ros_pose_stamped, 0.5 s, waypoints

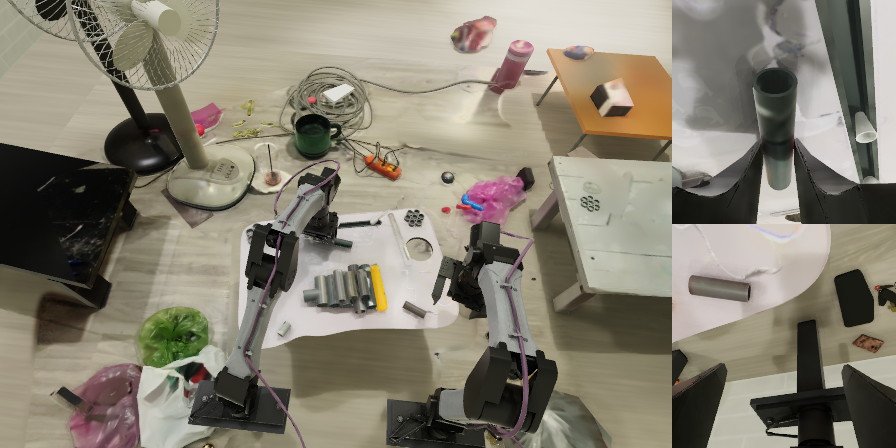R 246 -256 128, 15 -1 -99, -30 -95 -3, 86. L 467 65 24, 2 -1 -100, 99 -15 2, 22. Camera -110 21 985, 55 3 -84, 9 -100 2
right_pose: {position: {x: 0.2462, y: -0.2563, z: 0.1277}, orientation: {x: -0.986, y: 0.151, z: -0.073, w: 0.004}}
right_gripper: {position: 0.0865}
left_pose: {position: {x: 0.4668, y: 0.0653, z: 0.0236}, orientation: {x: 0.757, y: 0.653, z: 0.006, w: 0.011}}
left_gripper: {position: 0.0223}

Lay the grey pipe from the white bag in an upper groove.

right_pose: {position: {x: 0.2617, y: -0.2327, z: 0.1148}, orientation: {x: -0.980, y: 0.175, z: -0.090, w: 0.013}}
right_gripper: {position: 0.0867}
left_pose: {position: {x: 0.4649, y: 0.0657, z: 0.0495}, orientation: {x: 0.758, y: 0.652, z: 0.018, w: 0.026}}
left_gripper: {position: 0.0000}
